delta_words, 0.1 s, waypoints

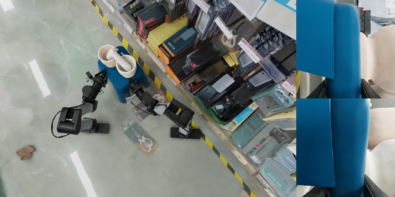R -144 1089 404, -64 0 77, 0 -100 0, 35. L -305 1089 472, 44 0 90, 0 -100 0, 35. Camera 1271, -3 97 26, 100 3 0

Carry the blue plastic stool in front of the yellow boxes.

R down 8 near 1 tipnear 2 ccw 1 close 35 L left 1 down 12 near 3 tipnear 1 tipleft 2 close 35
